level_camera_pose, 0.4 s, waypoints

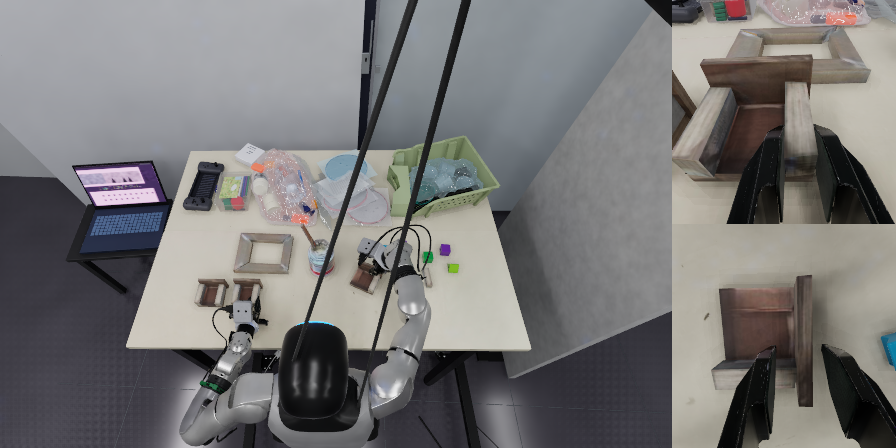R 104 986 482, -35 92 16, 44 2 90, 32. L -260 998 386, 4 31 95, 100 -1 -4, 16. Camera 1034, -1 84 55, 100 1 0
R526747370465592516544502590032 L435749347504531595600499496016

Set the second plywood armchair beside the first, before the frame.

R526748371464592516545501589000 L435753347504530595600499496030
